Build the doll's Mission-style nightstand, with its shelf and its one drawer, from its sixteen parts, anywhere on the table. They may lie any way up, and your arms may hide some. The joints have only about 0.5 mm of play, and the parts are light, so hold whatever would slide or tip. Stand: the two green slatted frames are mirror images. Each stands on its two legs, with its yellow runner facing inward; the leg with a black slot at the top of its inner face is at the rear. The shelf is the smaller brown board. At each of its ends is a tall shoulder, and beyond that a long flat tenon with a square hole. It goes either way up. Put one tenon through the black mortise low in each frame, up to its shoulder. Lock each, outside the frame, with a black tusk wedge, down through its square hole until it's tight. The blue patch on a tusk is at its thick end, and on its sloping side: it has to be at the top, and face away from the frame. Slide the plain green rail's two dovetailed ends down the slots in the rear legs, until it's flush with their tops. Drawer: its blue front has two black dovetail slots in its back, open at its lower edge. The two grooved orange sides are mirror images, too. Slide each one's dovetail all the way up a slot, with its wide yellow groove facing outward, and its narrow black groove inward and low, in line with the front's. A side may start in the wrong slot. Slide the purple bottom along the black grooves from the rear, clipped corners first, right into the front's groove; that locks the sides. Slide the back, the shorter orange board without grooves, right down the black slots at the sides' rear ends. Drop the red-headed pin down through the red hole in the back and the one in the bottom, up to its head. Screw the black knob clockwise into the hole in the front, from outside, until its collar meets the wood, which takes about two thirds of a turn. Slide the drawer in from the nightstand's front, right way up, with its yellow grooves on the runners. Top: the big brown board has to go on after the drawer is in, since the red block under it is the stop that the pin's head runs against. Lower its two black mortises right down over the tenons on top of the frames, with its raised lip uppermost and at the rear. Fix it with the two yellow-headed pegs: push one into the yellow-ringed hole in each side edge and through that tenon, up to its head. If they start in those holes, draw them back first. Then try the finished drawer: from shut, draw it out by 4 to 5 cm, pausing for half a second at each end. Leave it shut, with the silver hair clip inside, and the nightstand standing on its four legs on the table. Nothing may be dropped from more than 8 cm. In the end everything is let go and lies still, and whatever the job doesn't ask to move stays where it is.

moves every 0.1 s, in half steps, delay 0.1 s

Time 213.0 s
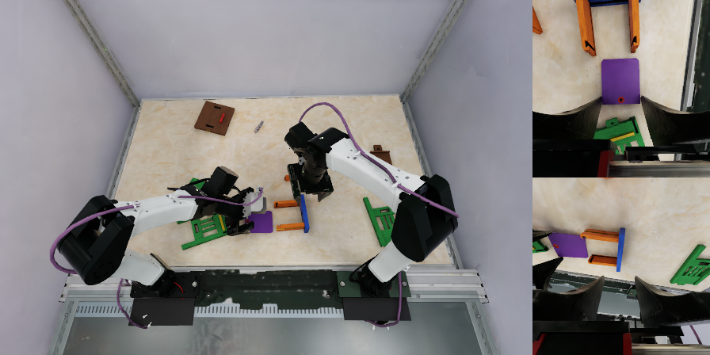C561 R531684332490599510598507520060 L486707325567574502503499400077

R504512505522456532500 L503498514504490501490
R498512511525454534500 L501498513504492501490
R493510514526454537500 L499498512504492501490
R490512515528452538500 L499500509503494502490
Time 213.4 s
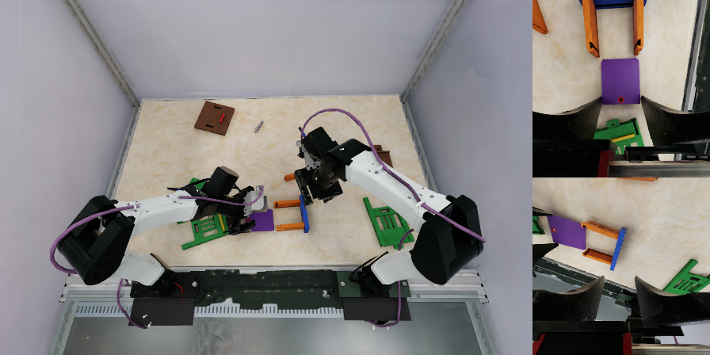C561 R534685330479596516592515536060 L486707326567574503505500400077

R490514515528452538500 L499500504
R488514514529452539500
R487512513529450539500
R485512512531450540500
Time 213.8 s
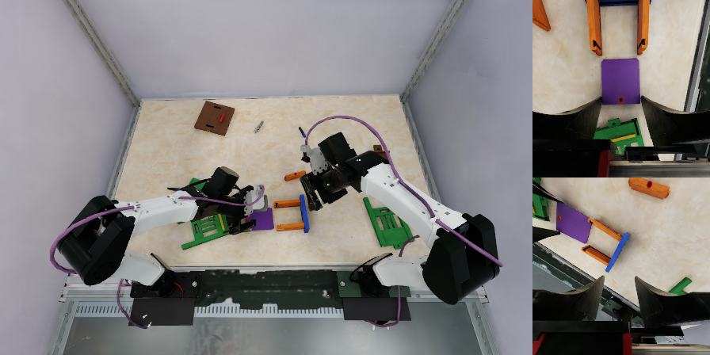C561 R537687330460590520579522556060 L486707326566575506508501400077

R482512512533448541500
R483514510533448541500
R482514509533448541500
R482514509534446542500
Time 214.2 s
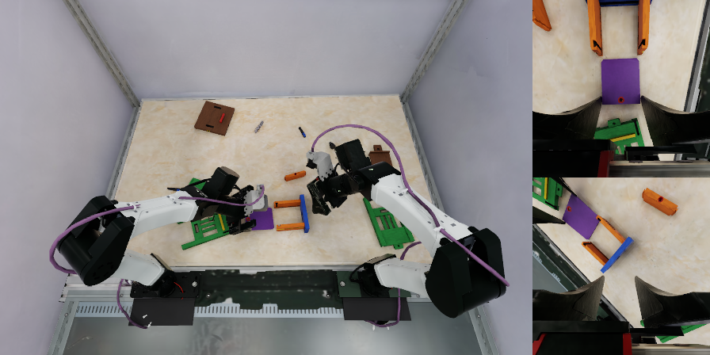C561 R538690331446582521566525571060 L486707326566575506508501400077

R481514507534446542500
R481514504534446542500
R479516503534446542500
R479522498533446544500
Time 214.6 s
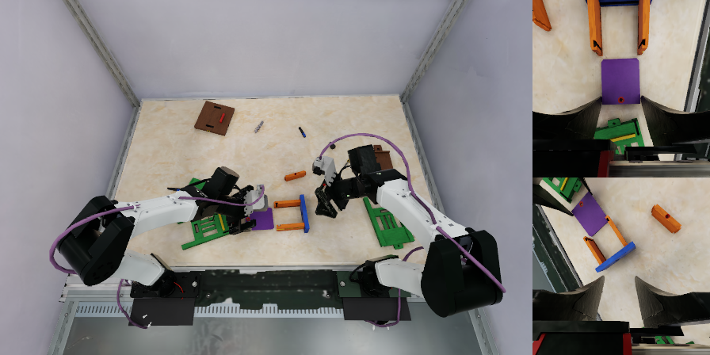C561 R539693332430569518544522587060 L486707326566575506508501400077

R481526497530446544500
R480528494532448546500
R478526493532448546500
R476526489532450546500
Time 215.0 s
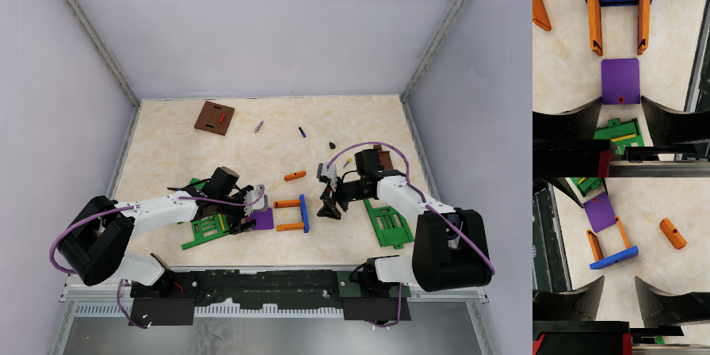C561 R539698332419557508521516596060 L486707326566575506508501400077

R476526486529452546500
R475524488526458544500
R473516494525466541500
R477500499522478536500
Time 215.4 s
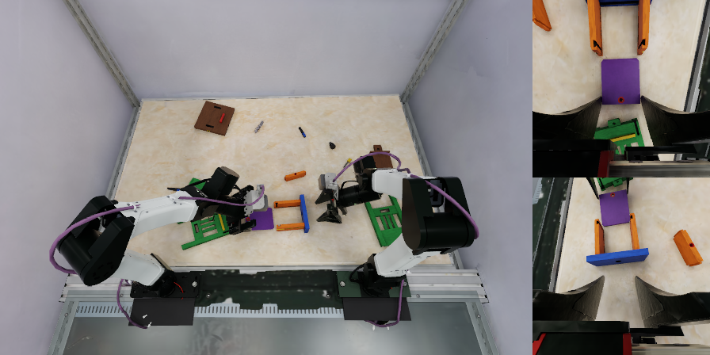C561 R538705331412548496500509600060 L486707326566575506508501400077

R475496498514488529500
R477494499508496524500
R476498500503500521500
R477504499498502521500
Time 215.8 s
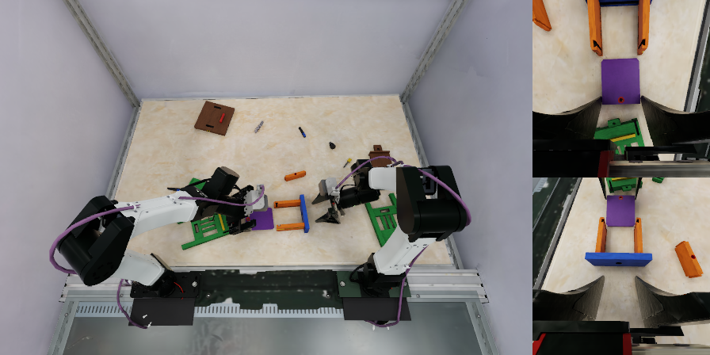C561 R536707331410543492491500600060 L486707326566575506508501400077

R474508492497502519500
R473512487492502519500
R473512482491502518500
R478506486489502519500
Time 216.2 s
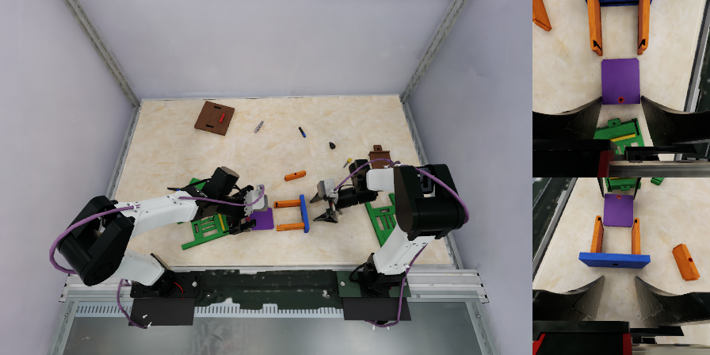C561 R535708332410543493490496599060 L486707326566575506508501400077

R481502485488504518500
R484498484488504518500
R485498483489504517500
R486498481489502517500
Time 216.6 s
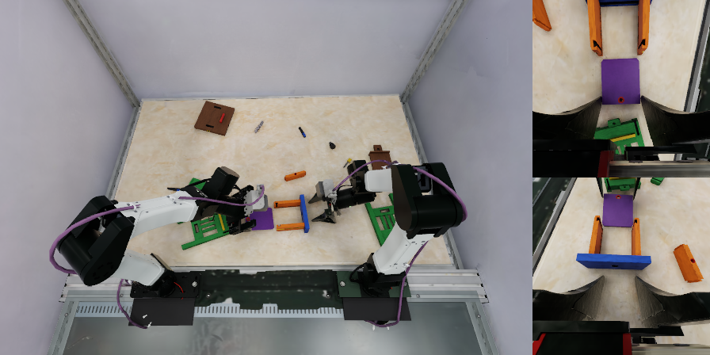C561 R534709332409542493491496600060 L486707326566575506508501400077

R486498481489502517500
R490498483488502514500
R492496487492500509500
R494496494496500507500
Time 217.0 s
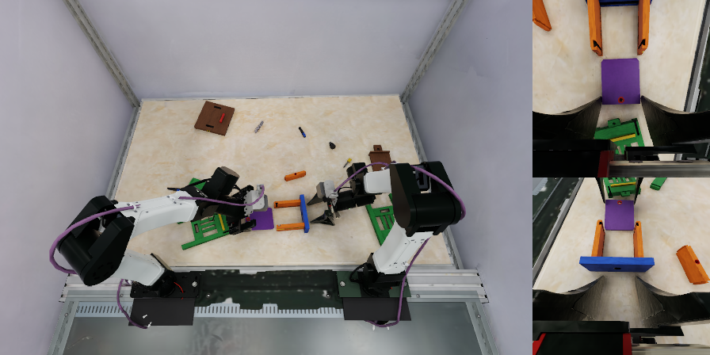C561 R533709330407536492492500600060 L486707326566575506508501400077

R497496498
hold
hold
hold
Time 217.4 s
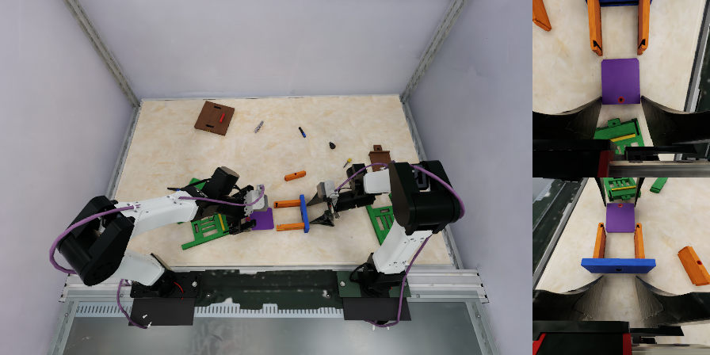C561 R532709330406535492492501600060 L486707326566575506508501400077

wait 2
L502498501
L504498501502502501490
L504498501
hold
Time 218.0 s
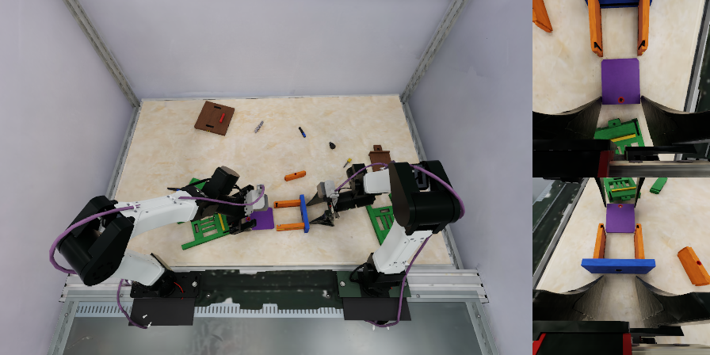C561 R532709330406534492492501600060 L486707326567574506507502400077

hold
L497504501
L497504501
L497504501
L497504501
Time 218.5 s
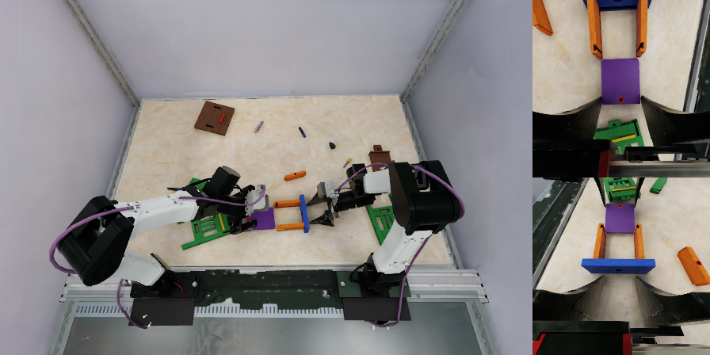C561 R532709330406534492492501600060 L487706326567574506507502400077

L497504501
L499504502
hold
hold
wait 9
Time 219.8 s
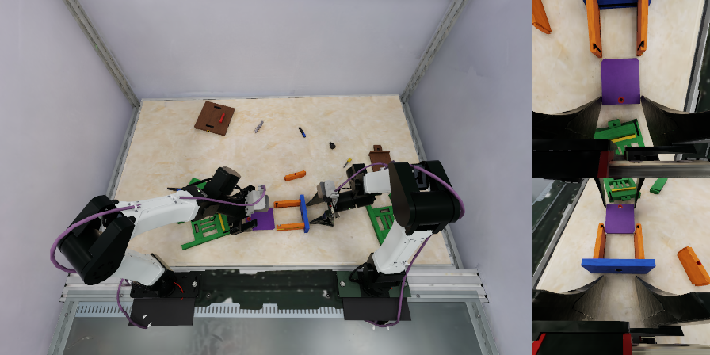C561 R532709330406534492492500600060 L487707326566575506506502400077

hold
hold
L500498500
L499498502
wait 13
L500498500
L500496500497498501490
hold
hold
hold
hold
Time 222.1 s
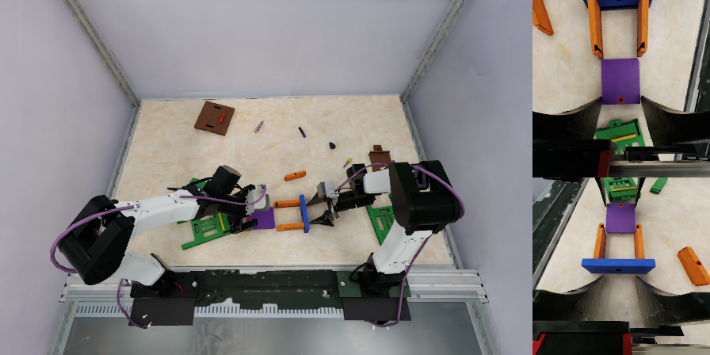C561 R532709330406534492492500600060 L487706327566575506506502400077

hold
hold
hold
hold
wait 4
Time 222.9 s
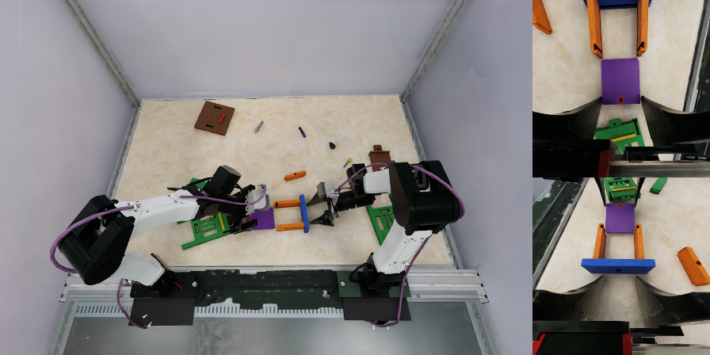C561 R532709330406534492492500600060 L487706326566575505507501400077

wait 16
L500502500
L499502502501500498490
hold
hold
hold
hold
hold
hold
hold
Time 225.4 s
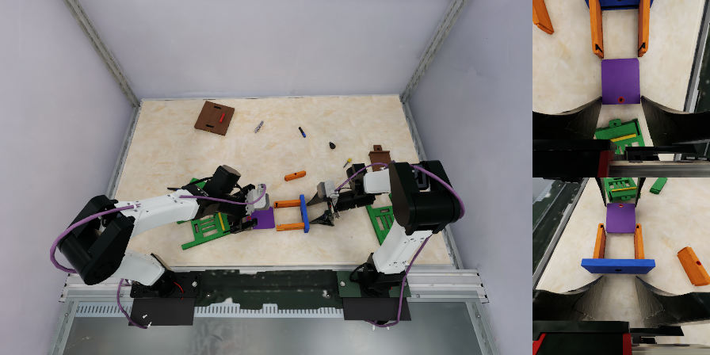C561 R532709330406534492492500600060 L487706327566575506507502400077

L499502497
L499502497
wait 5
R497500501
R494500498
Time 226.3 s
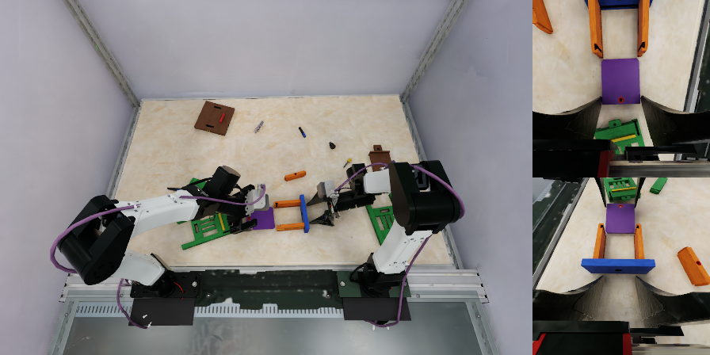C561 R532709330406534492492500600060 L487707327566575506507501400077

R491498499
R489498498
R487498498
R486500496
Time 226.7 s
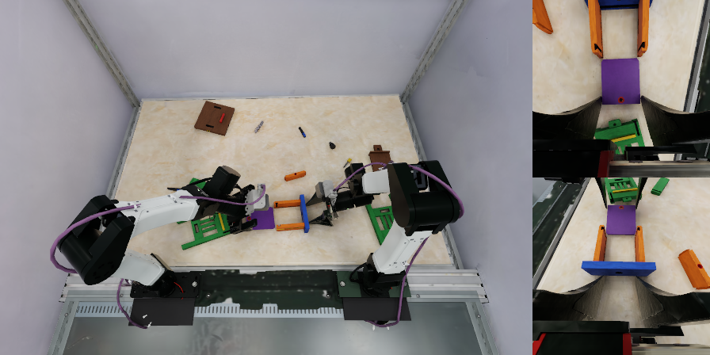C561 R530708330407534491491500600060 L487707327566575506507501400077

R486502493
R486504493
R487504494
R486504496
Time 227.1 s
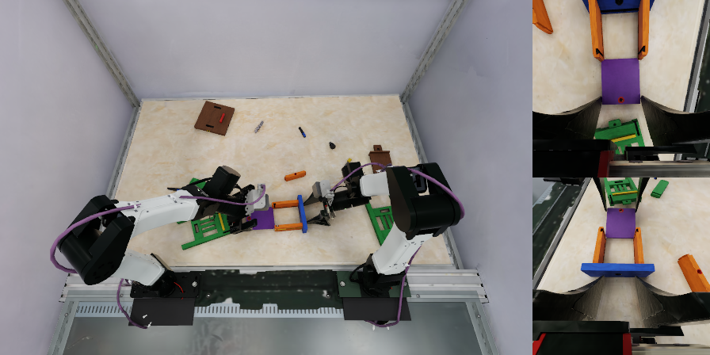C561 R528708330406534491491500600060 L487707327566575506507501400077

R491504496
R493504496
R494504494
R496504492
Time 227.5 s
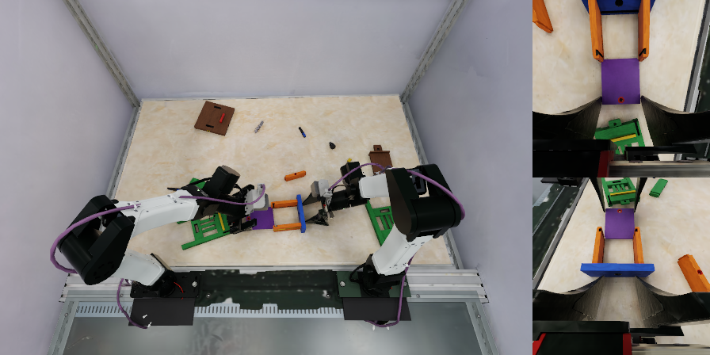C561 R528708331407535492492501600060 L486707327566575506508501400077

R496504492
R496504492
R496504492
R496502492
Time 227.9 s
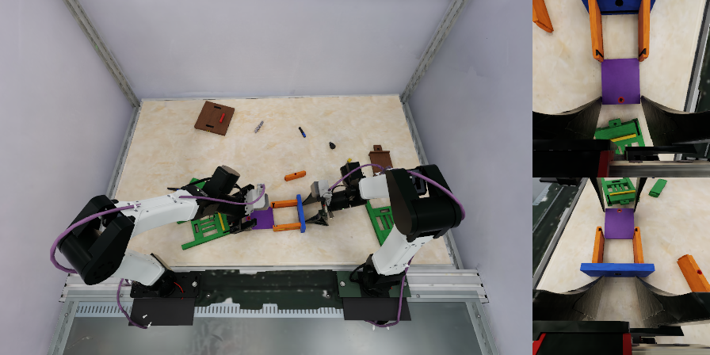C561 R528709331407535493493500600060 L486707327566575506508501400077

R496502492
R497502493
R497502493
R497502493
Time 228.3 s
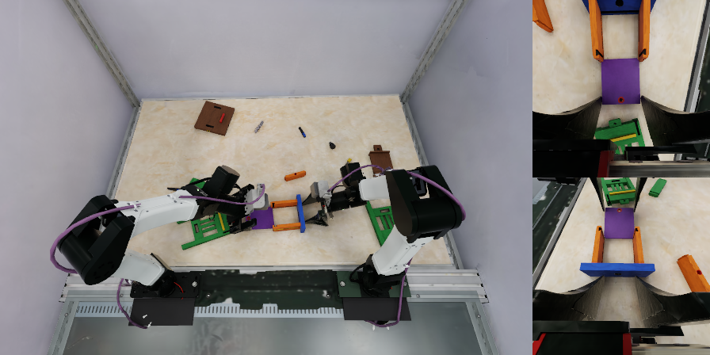C561 R527709331407535494493499600060 L486707327566575506508501400077

R497502493
R497502493
R497502493
R498502492
R497502493
R512494493
R527486496497500501500
R538468511496500499472
R546450536497502498472
R546432553488506489480
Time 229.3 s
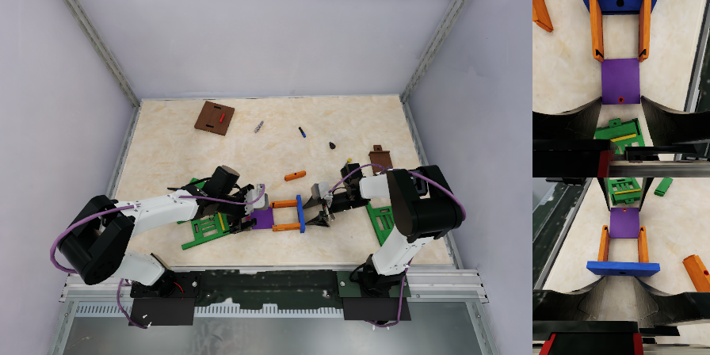C561 R530706331407536491491501600034 L486707327566575506508501400077

R543428543473508482500
R537438520458508472500
R533448508451510465500
R532458502447514460500
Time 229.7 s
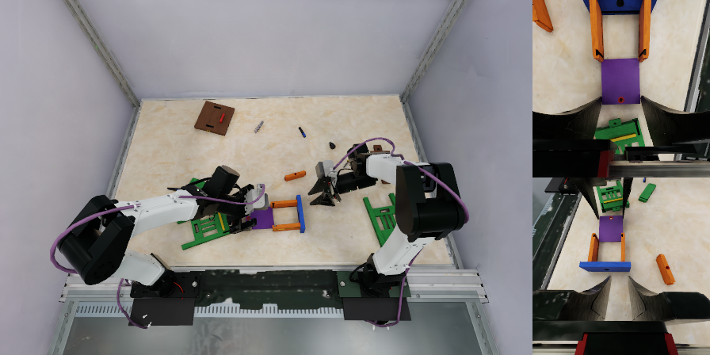C561 R533695340410542491494509599032 L486707327566575506508501400077

R530464498444516458500
R527468499445520456500
R529472500448522455500
R529478500449526454500
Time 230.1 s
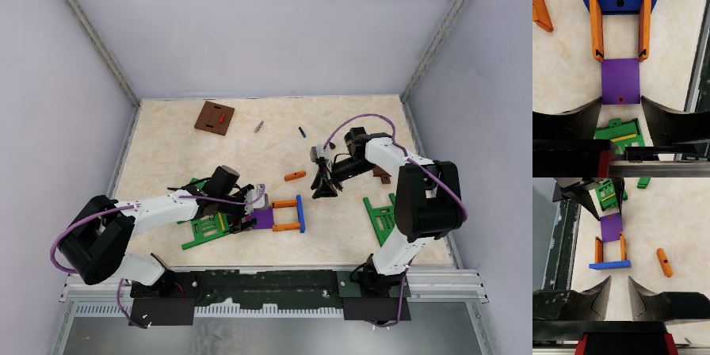C561 R533688341417554486502528596032 L486707327566575506508501400077

R529482500449528454500
R528484502453530452500
R527484503455532453500
R525486502459534451500
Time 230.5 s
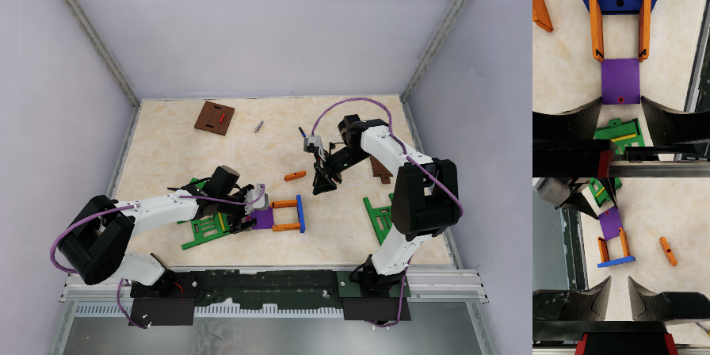C561 R534685342426565483516542590032 L486707327566575506508501400077

R525486502461534450500
R525490502464536449500
R527490503466538451500
R526492505469542450500
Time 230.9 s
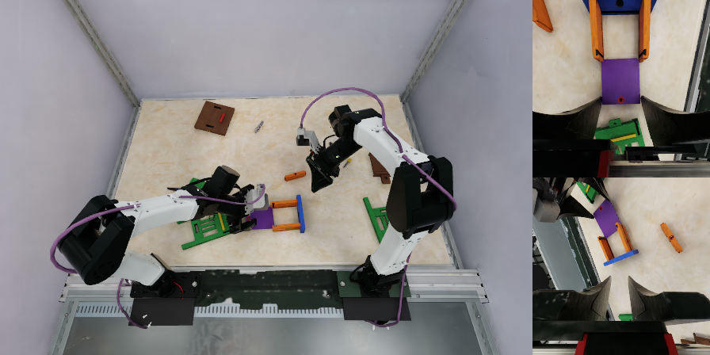C561 R533682342439577481538550578032 L486707327566575506508501400077

R526492505473542451500
R523494506477544448500
R523494506480544451500
R522498507483546450500
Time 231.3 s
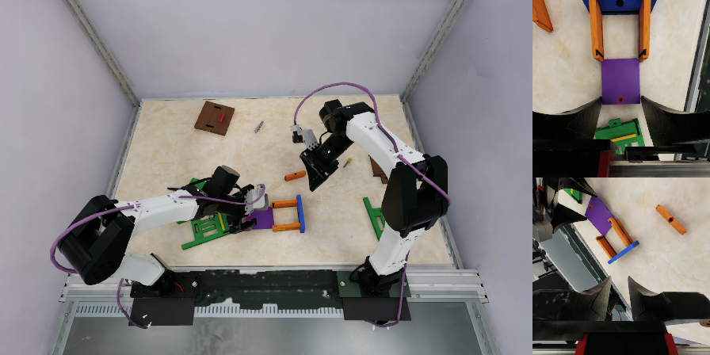C561 R532680341452586481559547565032 L486707327566575506508501400077

R522500507486548449500
R521502509490550450500
R519504508493550452500
R516508508498552453500
